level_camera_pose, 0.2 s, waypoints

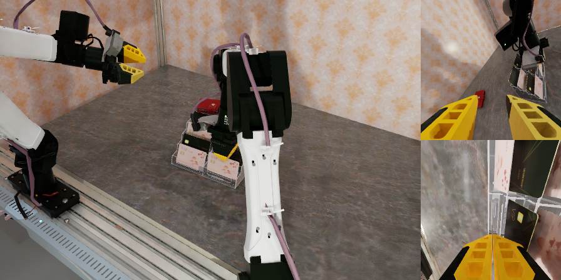R 37 545 721, -11 99 -13, 48 16 86, 0. L -180 375 881, 98 20 6, -4 48 -88, 39. Camera 617, 0 57 82, 100 0 0
R509636430489599487548516586000 L455594470598520506496548412039

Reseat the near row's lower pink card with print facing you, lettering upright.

R509638431489598486549518585000 L455594470598520506496548412040
